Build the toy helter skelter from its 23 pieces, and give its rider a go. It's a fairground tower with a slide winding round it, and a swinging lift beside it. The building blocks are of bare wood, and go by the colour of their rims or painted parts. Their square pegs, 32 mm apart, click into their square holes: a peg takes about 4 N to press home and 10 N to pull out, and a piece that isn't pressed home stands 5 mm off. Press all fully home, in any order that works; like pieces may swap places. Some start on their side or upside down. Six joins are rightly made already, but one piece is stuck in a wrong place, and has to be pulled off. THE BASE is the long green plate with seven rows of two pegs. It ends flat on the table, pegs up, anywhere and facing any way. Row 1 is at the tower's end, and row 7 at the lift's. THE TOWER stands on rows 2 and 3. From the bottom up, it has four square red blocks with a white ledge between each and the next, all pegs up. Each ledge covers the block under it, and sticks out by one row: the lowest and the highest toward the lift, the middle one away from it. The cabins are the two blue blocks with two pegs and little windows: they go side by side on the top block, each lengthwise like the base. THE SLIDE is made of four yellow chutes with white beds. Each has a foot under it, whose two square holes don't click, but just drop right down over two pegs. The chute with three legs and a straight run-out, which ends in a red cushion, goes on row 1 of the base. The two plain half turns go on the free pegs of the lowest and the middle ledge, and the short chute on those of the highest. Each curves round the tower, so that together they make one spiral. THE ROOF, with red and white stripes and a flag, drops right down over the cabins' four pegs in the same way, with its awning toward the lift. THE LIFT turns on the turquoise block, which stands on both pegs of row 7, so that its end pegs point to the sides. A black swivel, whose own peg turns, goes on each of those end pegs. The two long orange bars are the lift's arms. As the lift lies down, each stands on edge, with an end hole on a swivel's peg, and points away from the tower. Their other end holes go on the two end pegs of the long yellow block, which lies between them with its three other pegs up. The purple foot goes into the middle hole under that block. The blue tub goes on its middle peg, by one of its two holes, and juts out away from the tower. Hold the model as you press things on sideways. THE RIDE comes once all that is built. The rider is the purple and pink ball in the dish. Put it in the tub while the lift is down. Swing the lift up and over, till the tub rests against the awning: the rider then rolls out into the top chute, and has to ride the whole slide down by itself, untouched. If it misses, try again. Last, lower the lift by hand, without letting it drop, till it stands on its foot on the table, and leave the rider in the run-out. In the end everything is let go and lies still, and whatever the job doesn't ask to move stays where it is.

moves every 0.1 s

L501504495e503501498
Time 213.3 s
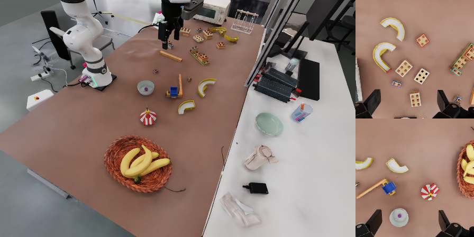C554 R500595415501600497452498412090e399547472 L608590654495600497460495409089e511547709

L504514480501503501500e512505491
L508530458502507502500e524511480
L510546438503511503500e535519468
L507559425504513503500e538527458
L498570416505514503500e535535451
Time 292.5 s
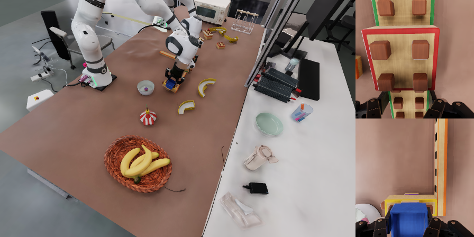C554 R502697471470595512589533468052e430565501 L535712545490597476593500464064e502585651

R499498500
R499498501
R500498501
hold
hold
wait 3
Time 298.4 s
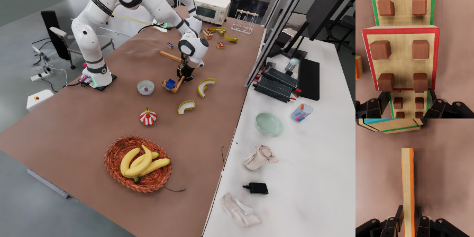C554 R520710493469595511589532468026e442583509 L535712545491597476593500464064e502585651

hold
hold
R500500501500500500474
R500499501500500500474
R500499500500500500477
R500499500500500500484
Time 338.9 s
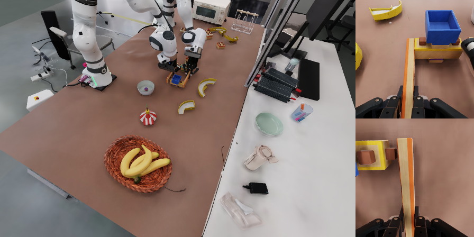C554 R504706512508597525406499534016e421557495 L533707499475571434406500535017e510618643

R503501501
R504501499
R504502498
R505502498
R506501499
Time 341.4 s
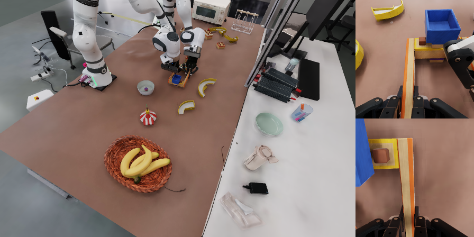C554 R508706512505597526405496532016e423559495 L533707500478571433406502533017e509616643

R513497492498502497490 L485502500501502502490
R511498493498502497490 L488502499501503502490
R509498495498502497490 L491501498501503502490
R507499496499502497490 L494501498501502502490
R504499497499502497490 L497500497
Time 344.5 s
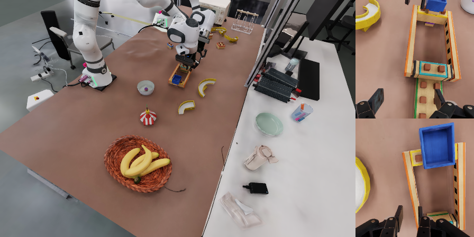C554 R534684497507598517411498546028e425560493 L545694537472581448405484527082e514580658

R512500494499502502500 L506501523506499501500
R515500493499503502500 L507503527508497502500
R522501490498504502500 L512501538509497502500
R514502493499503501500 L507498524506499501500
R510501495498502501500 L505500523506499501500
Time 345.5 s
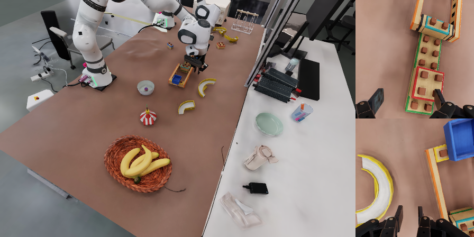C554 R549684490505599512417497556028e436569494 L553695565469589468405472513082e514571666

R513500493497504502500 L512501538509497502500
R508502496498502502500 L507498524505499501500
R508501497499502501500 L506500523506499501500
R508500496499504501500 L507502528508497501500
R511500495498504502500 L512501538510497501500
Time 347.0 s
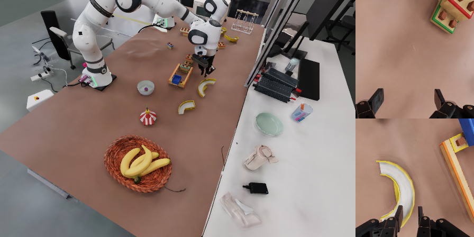C554 R560686485500600502429499570028e445581496 L566696610464593502408465485082e515564674

R500506500498504501500 L508501525509497500500
R501503500 L508501525510497500500
L508501528512496500500
L510501531514496500500
L510500527514495499500
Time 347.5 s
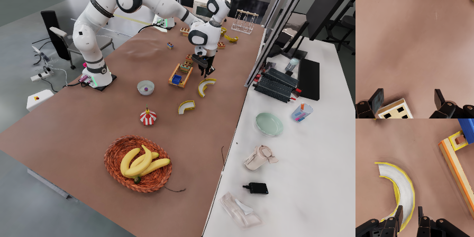C554 R560688485500600500430500572028e445582497 L570696625463591518410469470082e517566673

L508501523515496499500
L507501521514496499500
L507501520514496499500
L506500519514496499500
L503500510509498499500
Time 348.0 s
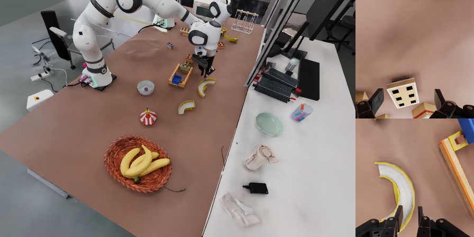C554 R560688485500600500430500572028e445582497 L573697635462584537412479457082e518571668

L503500508508498498500
L503500511510497498500
L504500509509498499500
L503502505508498499500
L502501507508498499500
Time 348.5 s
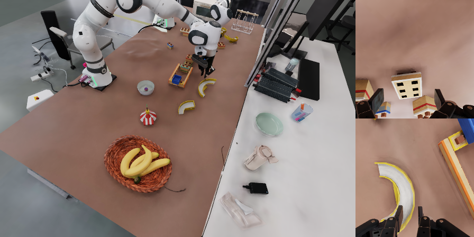C554 R560688485500600500430500572028e445582497 L574697640461579548414488450082e519576664

L502501508509498499500
L502501504505499499500
L500502504506499498500
L499502506509498498500
L498504505510498498500
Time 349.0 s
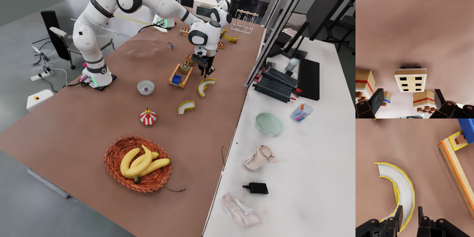C554 R560688485500600500430500572028e445582497 L573697643461573556416497446082e519580661

L501504501505499499500
hold
L501497501
hold
hold
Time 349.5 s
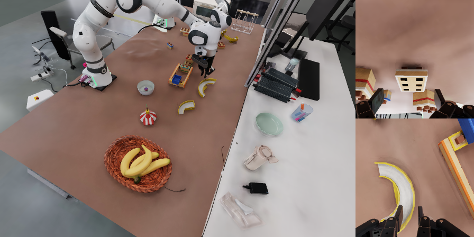C554 R560688485500600500430500572028e445582497 L573698643461571559416500445082e520583659

hold
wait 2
L495510508
L490517514500501500500
L488520516
L493509507
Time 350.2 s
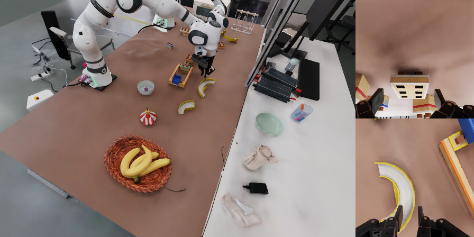C554 R560688485500600500430500572028e445582497 L570704647462571560416500446082e518582659

L497505505
L497507506
L495510508
L496508506
L497505504
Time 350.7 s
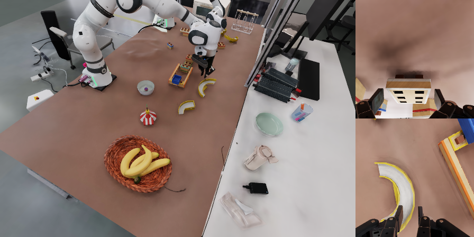C554 R560688485500600500430500572028e445582497 L568708651462571560416500446082e518581659

L497505504
L497505504
L497505503
L497504502
L498502501
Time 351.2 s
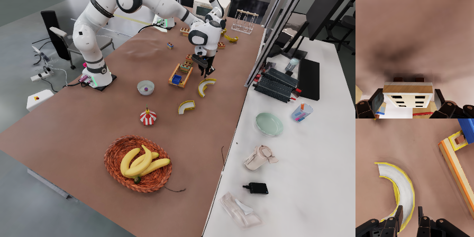C554 R560688485500600500430500572028e445582497 L567710653462571560416500446082e517581659

hold
hold
hold
hold
L500500500500500501460
L500500499500500501460
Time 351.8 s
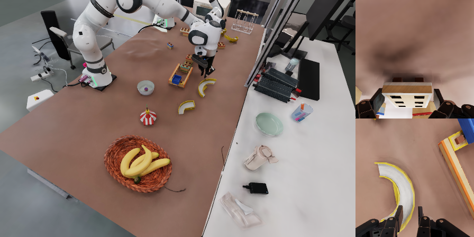C554 R560688485500600500430500572028e445582497 L567710653462571559416499446074e517581659

L500500499500500500460
L501500499500500500460
L500500500500500500460
L500500500500500500460
R497497514502499499540 L498489495498500500460
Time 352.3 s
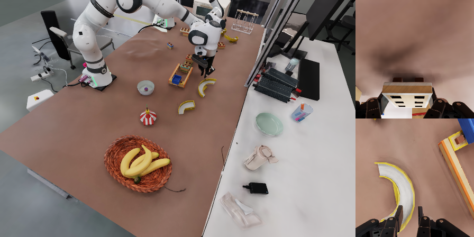C554 R560688485500600501430499572029e445582497 L567710652461571559416499446064e517581659

R494494529505498497540 L496477489496501501490
R491491538507497496540 L494468485495501502490
R493494521504498498540 L496480493
R495496518504499498532 L496491491495502501490
R495495526505498497523 L494492483490503502490
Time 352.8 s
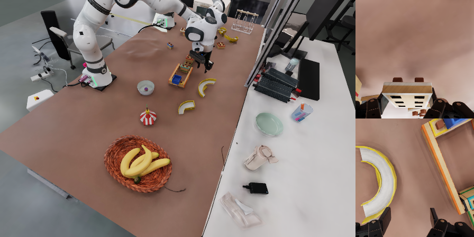C554 R558685499504599510427496569070e441577499 L565700645461575553415492449064e515575663

R492492538507497496514 L491485475487502502490
R493494522504498498505 L494488487493501502490
R495496519504499498500 L494494488493502502490
R495495525505498497500 L492495481490503502490
R492492538507497496500 L491487475487502502490
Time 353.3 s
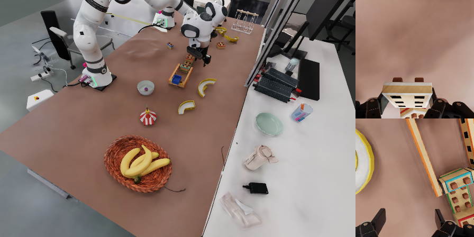C554 R554681514508598520424493565080e436572500 L562695634460582540413480454064e513568668

R493494522504498497500 L494490488492501502490
R495496519504499497500 L494494487493502501490
R494494526505498497500 L493494481490503501490
R492491538507497496500 L490487474487503502490
R494494522504498497500 L494491488492501502490
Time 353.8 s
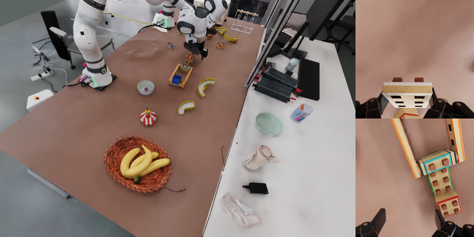C554 R551678528511595528422491561080e433568501 L559690625460587528412472462064e511564673

R495496518504499497500 L495495488492502501490
R494494526505498496500 L493494481489503501490
R492491535506497496500 L491488478487503501490
R491493533507497495500 L492487481486504501490
R493493531508497495500 L492490479484504501490
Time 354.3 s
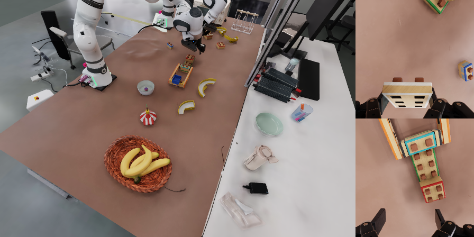C554 R548675543516590540418490557080e429565502 L556685615459591511411463475064e510559678

R495495522506498496500 L493494484489502501490
R494493523506498495500 L494493485488503500490
R494493527508497494500 L494491480483505500490
R492493530509496493500 L491488478480505500490
R494493527509497493500 L491489482481505500490
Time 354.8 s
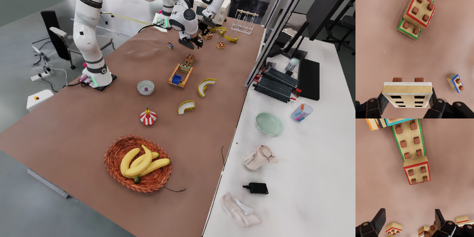C554 R545672557522582553414490551080e428563501 L552680605459590488409458493064e508555685

R495493522509497493500 L493492482481504499490
R494494522509497493500 L493493482481504498490
R495495520509497492500 L494493485481505498490
R496496518509497492500 L494492486481505498490
R497496515509497492500 L495493487481504497490
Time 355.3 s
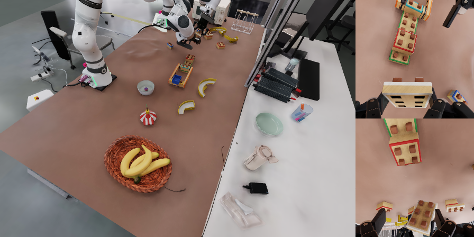C554 R543669568528569567411494544080e428563500 L550676596460583462408463515064e507552690

R498497514509497492500 L495493488481504496490
R498498514509497492500 L495493488481504496490
R498499512509498493500 L496494489481503496490
R500500511509498493500 L496495490482503496490
R501501509508498492500 L496495492483503496490
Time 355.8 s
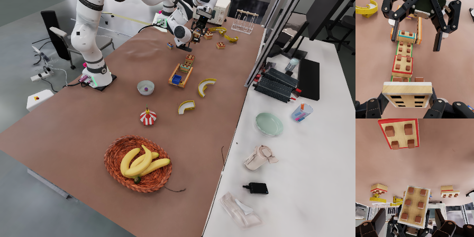C554 R542668574533555577408498540080e430565497 L548673590463571441408477530064e506550693

R501502505505499495500 L498496495489501497490
L498497496489501497490
R499498502 L497495494487502496490
R499498501 L497496495488501497490
L498498497487502496490
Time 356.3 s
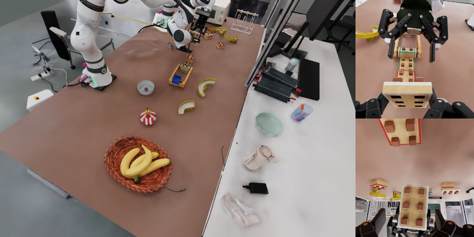C554 R543669575534549580408501539080e432566497 L547671587465558426408492537064e507550693

L498496494484502495490
L499499497489501497490
L499500500496500499490
L499498499
hold
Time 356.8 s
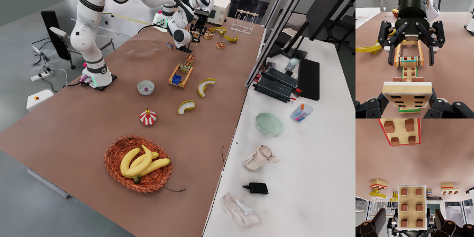C554 R543669575534550580408501539080e432566497 L547670586466549420408500539064e508551692

hold
hold
R504507511501499500500
R508513519
R511516522502498500500
R509509511
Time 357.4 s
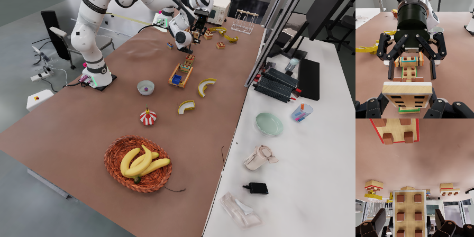C554 R545673581532549581407499537080e436571499 L546670586466549420408500539064e508551693

R507503508
R505504509
R505508512
R505508509
R505504507
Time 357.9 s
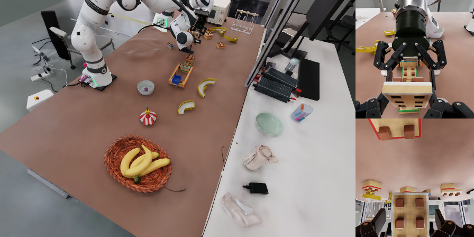C554 R547676585532548582407499537080e439575501 L546670586466549420408500539064e508551693

R504503506
R504505507
R504505507
R504504506
R503502503
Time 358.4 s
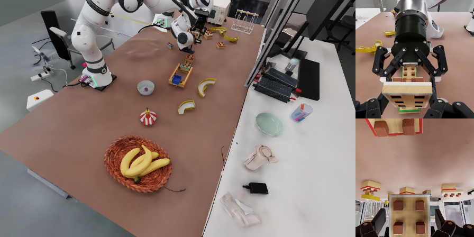C554 R548677588532548582407499537080e440577502 L546670586466549420408500539064e508551693

R502501501
hold
hold
R501501501500500500460
R500501500500500500460
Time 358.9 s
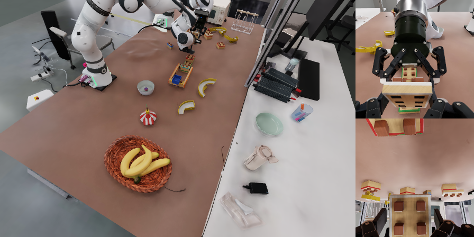C554 R548677588532548581407500537072e440577502 L546670586466549420408500539064e508551693

R500500500500500500460
R500500500500500500460
R500500500500500500460
R500500500500500500460
R500499500500500500460 L500499500500500500514
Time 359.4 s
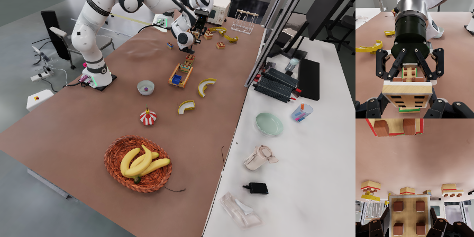C554 R548677588532548581407500537063e440577502 L547670586466549420408501539064e508551693

L500499500500500500511
L500499500500500500511
L500501500501500500506
L505495511
L509489520
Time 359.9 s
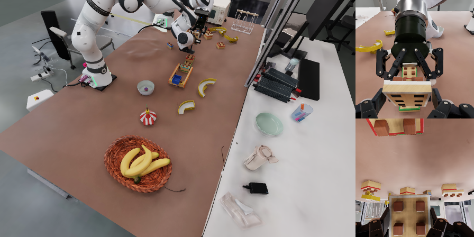C554 R548677588532548581407500537063e440577502 L548669588467550420408500539076e508550694

L511484524
L504491514
L503496508
L503496508
L506494511
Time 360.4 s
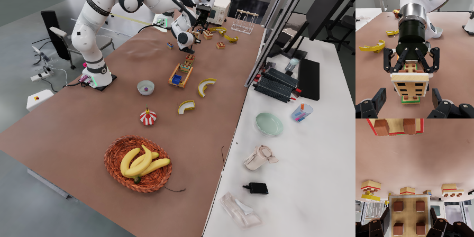C554 R548677588532548581407500537063e440577502 L551664595467550420408500539076e506548700

L504494510
L502496507
L502496506
L503496507
L503496508
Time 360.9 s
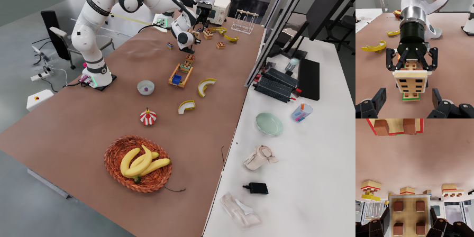C554 R548677588532548581407500537063e440577502 L552662598467550420408501539076e505547703

L502497506
L501498503
hold
hold
hold
R498503492495500501490 L511502512503499501460
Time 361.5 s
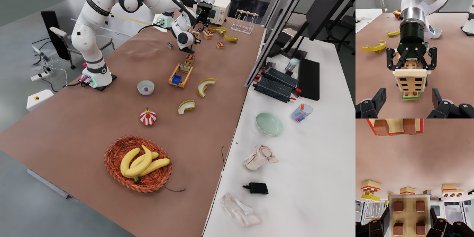C554 R548677588532549581407500537063e440577502 L553662600466550420408500539074e505547705

R496507485490500503490 L520505523506498502460
R494507482488500505490 L526505529507498501460
R496504491493500503490 L515502517504499501460
R497506490492500503490 L514502515504499501469
R497507486490500504490 L518504520505498501479
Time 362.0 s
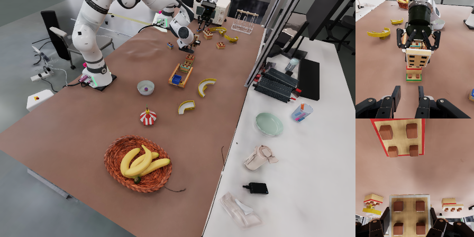C554 R546680581529561573407500537063e437574503 L561664610467556424407494536032e507547706

R495506484488500505490 L526505528507497501489
R497502491493500503490 L516503517504498501500
R497506490492500503490 L515503515504499501500
R498507487490500503490 L519506520506498501500
R496506487488500504490 L527506528507497501500
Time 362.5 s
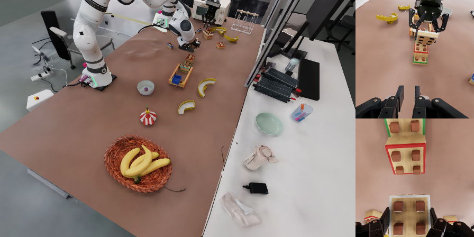C554 R545683574525575562407501536063e434572506 L572667622470563429405489530021e509547707

R497502493493500503490 L515502517504498501500
R498503491492500503490 L514503515504498501500
R498505488490499504490 L519505520506498500500
R497505489488500505490 L527506528507497500500
R498502495493500503490 L516503517504498501500
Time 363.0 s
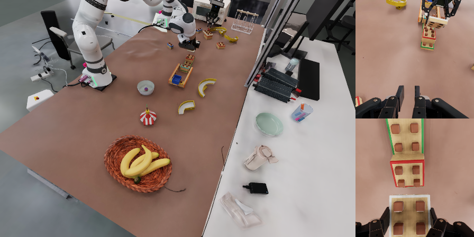C554 R542685570519586547407501536063e432571510 L583669635473570434404485524021e512548708

R500502492493500503490 L514504515504498501500
R499504489491500504490 L520505520506497501500
R498504490488500505490 L527505528507497500500
R499503497492500502490 L516502517504499500500
R500503495492499502490 L514503515504498501500
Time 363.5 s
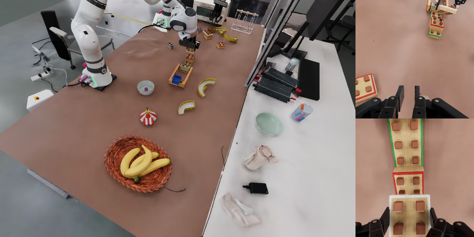C554 R541687565513593534406501535063e430571514 L591671645474575439403482518021e515549707

R500504490490499504490 L520505520506497501500
R500504490488500505490 L527506528507497500500
R501502497492500502490 L516502516504498500500
R500503496493500502490 L515503514504498500500
R500503492491500504490 L520505520505497500500
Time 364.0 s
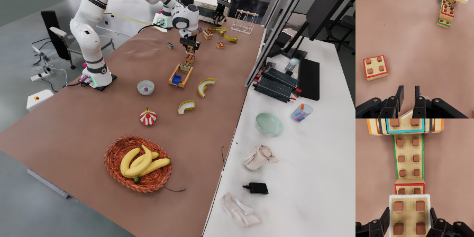C554 R540688561507598519406500535063e430573517 L601674656477581445403480511021e519551706

R501503492488500505490 L527506528506496500500
R502501498492499503490 L516503517504498501500
R500503497492499502490 L515502515504498500500
R500503493490500503490 L520504519506496500500
R500503493488500505490 L526506528507495500500
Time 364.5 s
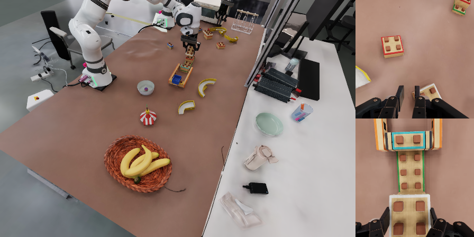C554 R539690558500600501406499534063e431578522 L612676669480586452402479502021e524553704

R501501499493500503490 L515503515504498500500
R502502496492500503490 L514502513504498500500
R500503493488499504490 L519504519506496500500
R500503497488499504490 L521505522506496499500
R501505499491499503490 L520504520507496500500
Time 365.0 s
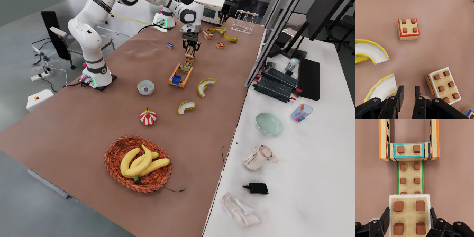C554 R538691556494599485406499534063e434585526 L620678678483589458402479495021e528556702

R501505493492500503490 L521504521509494499500
R502507495495500502490 L524504524510493499500
R503510502 L521505521509493499500
R502506502 L519505518509493498500
R502502502 L518504516509493498500
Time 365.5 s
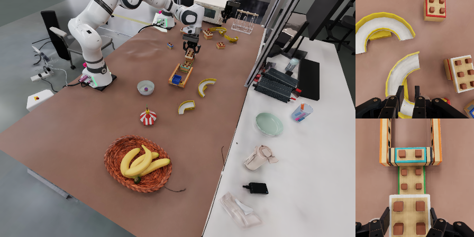C554 R538695554491597478406498534063e436590527 L631681690489596473404482478021e532560699

R501499503 L514504514509493498500
R501500502 L514503514509493498500
L508501507506496498500
L507502506506496498500
L508502508506495498500
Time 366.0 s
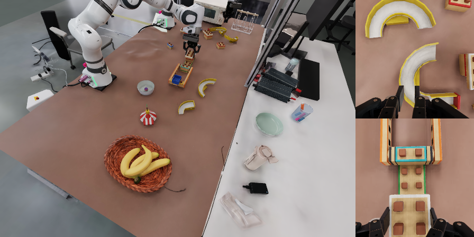C554 R539695554491597479406498534063e436590527 L635682696493599485407488466021e533562696

L507503507505496498500
L506502504505496498500
L506502504505496498500
L505503504506496498500
L504502503504497498500
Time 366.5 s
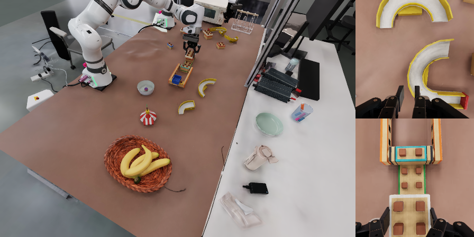C554 R539695554491597479406499533063e436591527 L638684699497600493409494458021e534563693

L503503502504497498500
L501505501505495498500
L501507501506495497500
L501503498503498498500
L501500499
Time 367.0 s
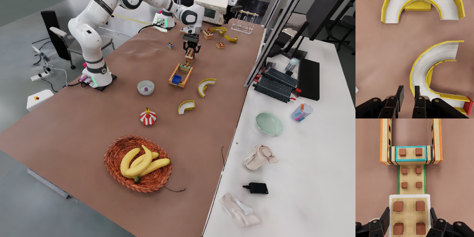C554 R539695554491597479406499533063e436591527 L638686699500600500412500453021e533564690

L501498502
hold
L501499498
L501499498
hold
